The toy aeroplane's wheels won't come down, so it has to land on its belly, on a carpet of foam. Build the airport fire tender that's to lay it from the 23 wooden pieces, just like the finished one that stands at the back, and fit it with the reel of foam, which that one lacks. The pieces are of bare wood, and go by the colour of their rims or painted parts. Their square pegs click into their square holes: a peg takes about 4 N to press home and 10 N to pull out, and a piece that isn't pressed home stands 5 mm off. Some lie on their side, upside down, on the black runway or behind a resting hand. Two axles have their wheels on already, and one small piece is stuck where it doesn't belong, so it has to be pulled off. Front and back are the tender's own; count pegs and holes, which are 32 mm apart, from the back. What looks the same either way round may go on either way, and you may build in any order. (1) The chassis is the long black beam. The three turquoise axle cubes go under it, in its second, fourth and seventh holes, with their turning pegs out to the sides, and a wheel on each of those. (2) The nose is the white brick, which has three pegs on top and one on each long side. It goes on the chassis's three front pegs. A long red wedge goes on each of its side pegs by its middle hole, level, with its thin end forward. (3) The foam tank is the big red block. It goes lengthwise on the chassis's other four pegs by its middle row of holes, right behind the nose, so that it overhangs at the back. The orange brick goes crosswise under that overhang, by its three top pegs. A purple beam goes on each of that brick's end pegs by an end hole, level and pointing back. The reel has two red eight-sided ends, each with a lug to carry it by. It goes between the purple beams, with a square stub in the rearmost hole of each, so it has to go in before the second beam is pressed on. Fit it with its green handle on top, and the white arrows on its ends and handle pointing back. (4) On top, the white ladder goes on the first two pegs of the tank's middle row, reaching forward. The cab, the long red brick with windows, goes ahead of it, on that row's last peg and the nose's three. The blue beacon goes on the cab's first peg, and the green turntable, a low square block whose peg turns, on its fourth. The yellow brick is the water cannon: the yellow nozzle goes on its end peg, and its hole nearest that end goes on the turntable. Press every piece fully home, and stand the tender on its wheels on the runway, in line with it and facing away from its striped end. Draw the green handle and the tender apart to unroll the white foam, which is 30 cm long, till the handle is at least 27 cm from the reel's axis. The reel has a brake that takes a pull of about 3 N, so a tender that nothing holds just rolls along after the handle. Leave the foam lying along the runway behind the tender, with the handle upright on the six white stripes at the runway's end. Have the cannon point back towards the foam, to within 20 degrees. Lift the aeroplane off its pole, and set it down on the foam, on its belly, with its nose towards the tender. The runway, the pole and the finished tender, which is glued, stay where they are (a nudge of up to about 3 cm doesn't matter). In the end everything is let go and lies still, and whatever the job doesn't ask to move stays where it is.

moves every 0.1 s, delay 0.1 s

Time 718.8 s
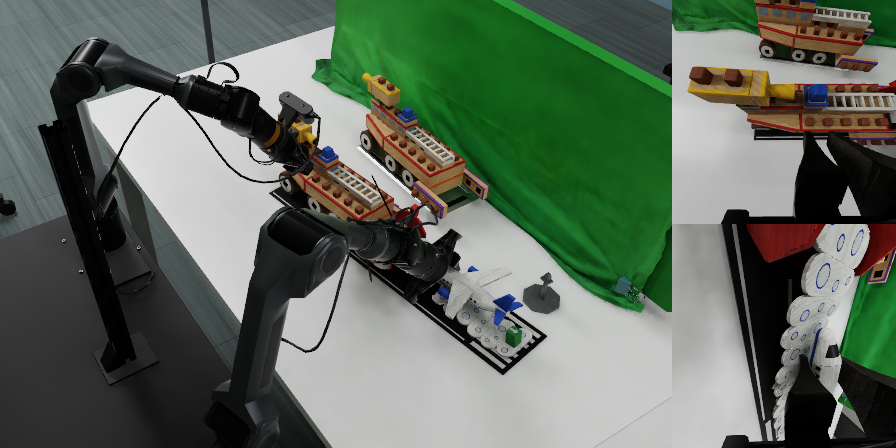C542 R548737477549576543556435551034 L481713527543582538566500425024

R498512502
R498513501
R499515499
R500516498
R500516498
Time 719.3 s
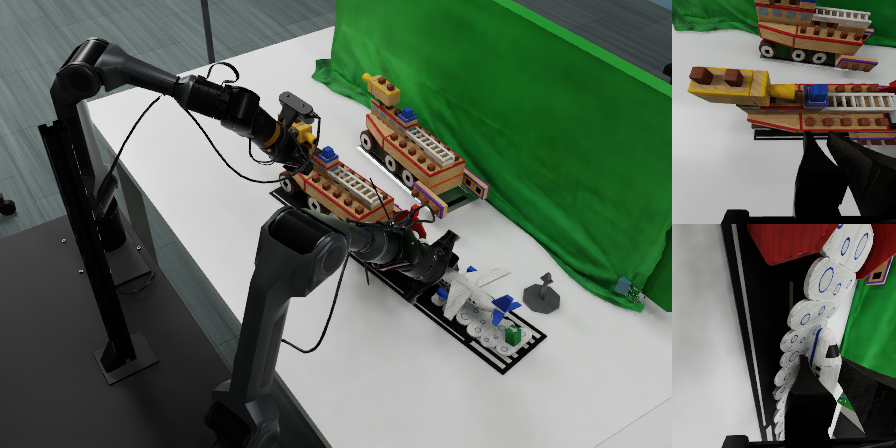C542 R548738478549575544556434550034 L481713527543582538566500425024

R500514498
R500512498
R500510498
R499510498
R499510498
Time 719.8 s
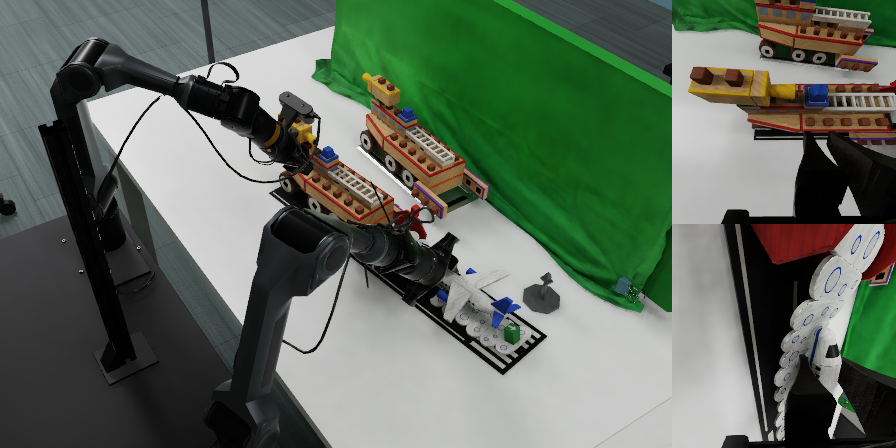C542 R548739478549575545555433550034 L481713527543582538566500425024

R500510498
R500508498
R500505498
R500503499
hold
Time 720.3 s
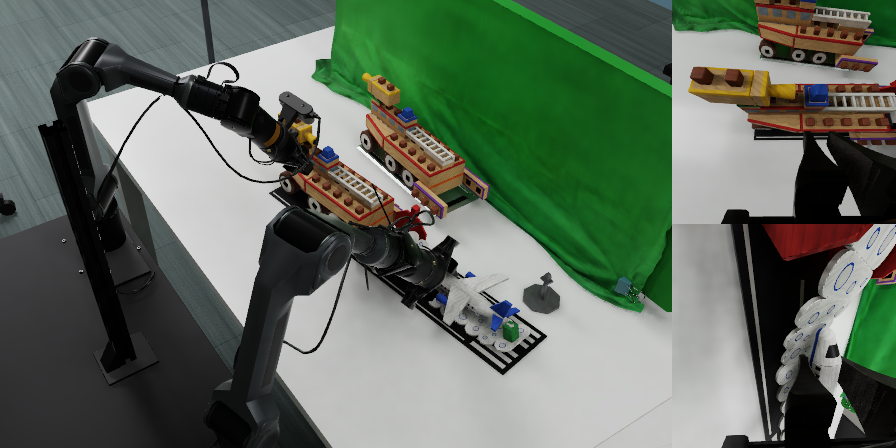C542 R548741478549576544556435551034 L481713527543582538566500425024

hold
R500501499499500500514
R500501499499500500507
hold
R499503497
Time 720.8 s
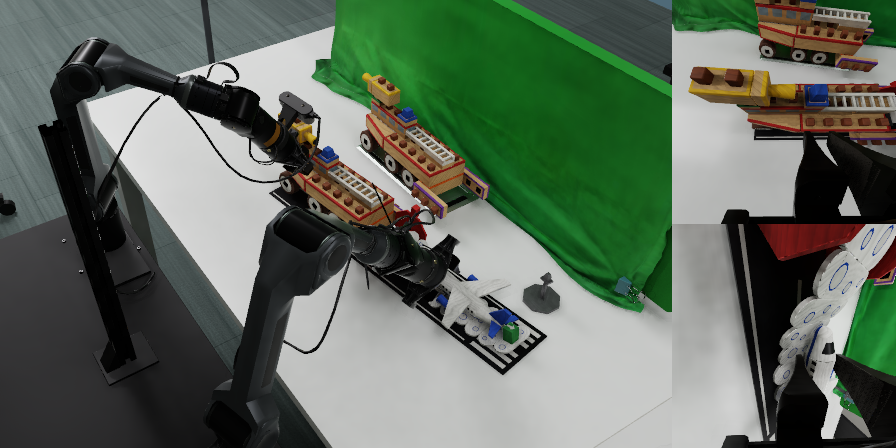C542 R548741478549575544555434551040 L481713527543582538566500425024

R499502498
R499502498
R500502498
R500502498
R500502498
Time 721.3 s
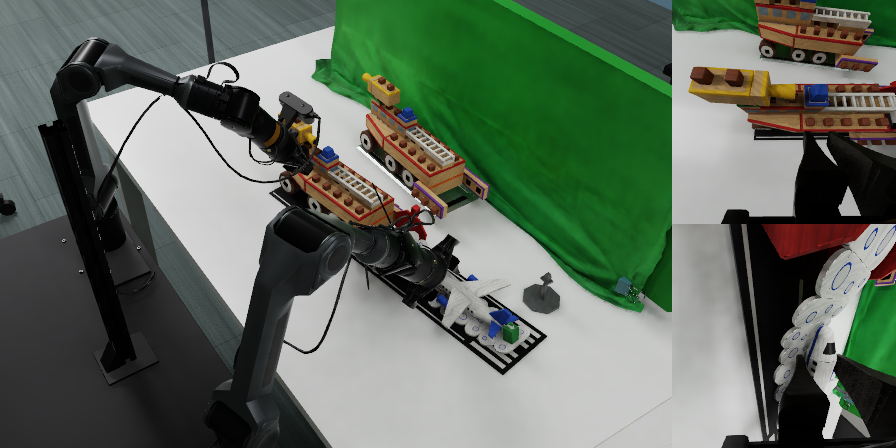C542 R548741478549575544555434551040 L481713527543582538566500425024

hold
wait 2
R496495495
R492489491
R489484488
R489477489502500499500
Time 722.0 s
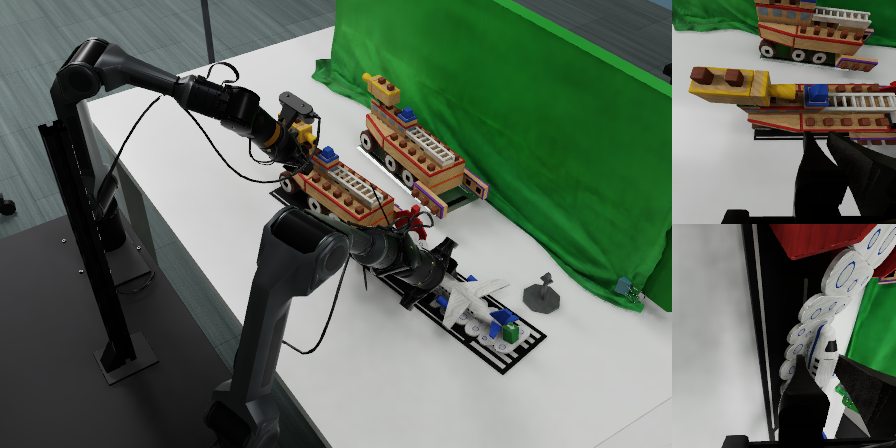C542 R546741474548578541557437552040 L481713527543582538566500425024

R489470490503499498500
R488465490504499497500
R493471495503499497500
R498479500503500497500
R501485503503499497500
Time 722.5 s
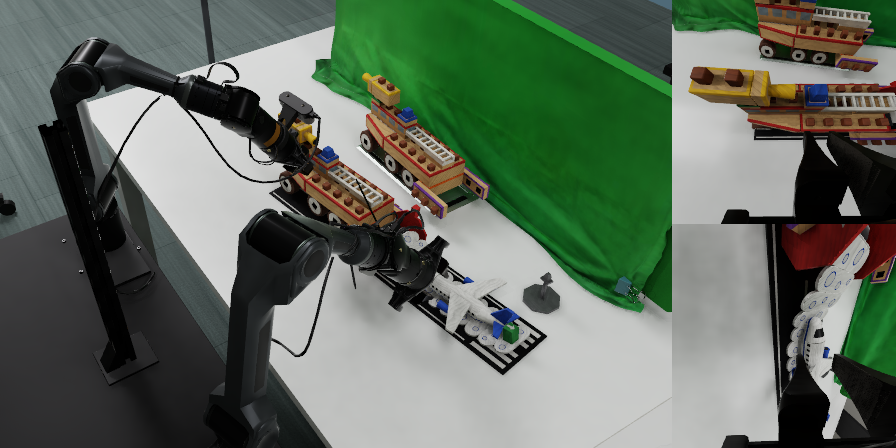C542 R541735470548578541558437552040 L481713527543582538566500425024

R502487504503499497500
R502487505503499497500
R502486505503499497500
R503488505503499498500
R502491504503499498500
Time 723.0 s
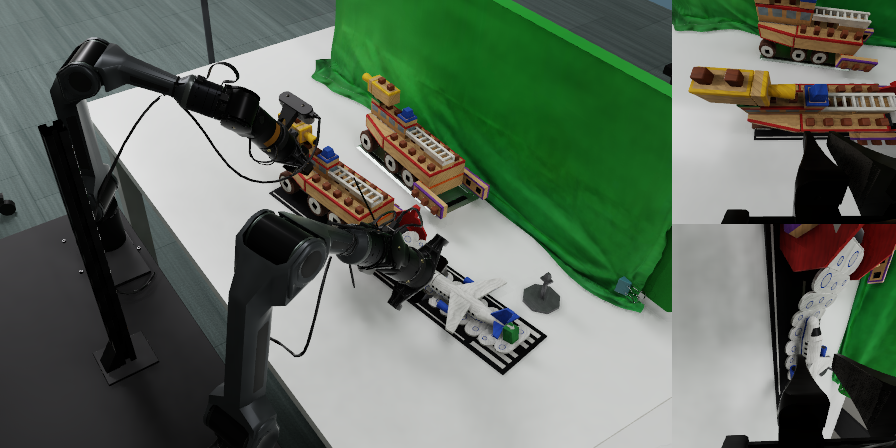C542 R541733470548577542557436552040 L481713527543582538566500425024

R502494504
R502495504
R501497503
R501498502
R501498501
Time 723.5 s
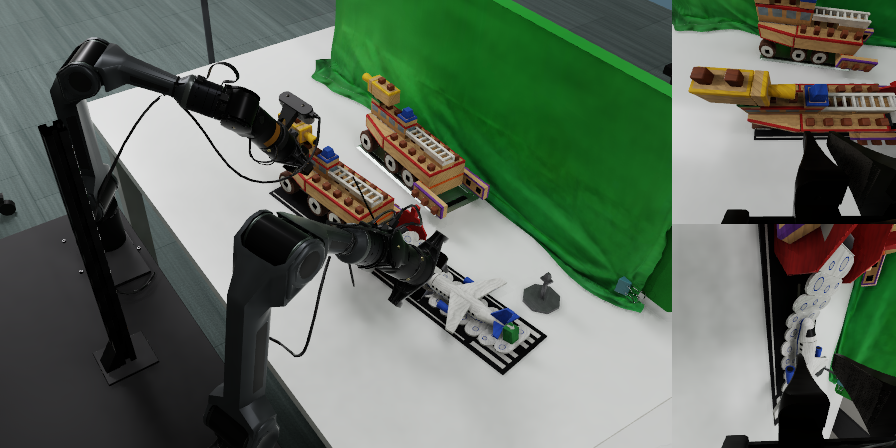C542 R541732470549576543556435551040 L481713527543582538566500425024

hold
hold
hold
hold
R495494493499500500509 L492496497500500500514
R491488487499500500509 L485492493500500500514
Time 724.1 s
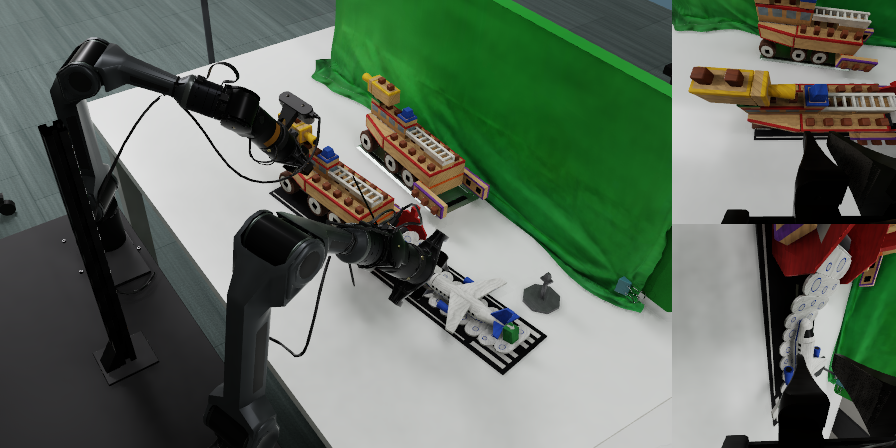C542 R541731471549575544555434551042 L481713527543582538566499425027

R485483477499500500521 L477490490500500501525
R480485469498501502517 L472491488500499502520
R483491471497501503508 L476496491500499502509
R484493472497501503517 L478497492499499502520
R485495474497501503517 L480498493499499502519
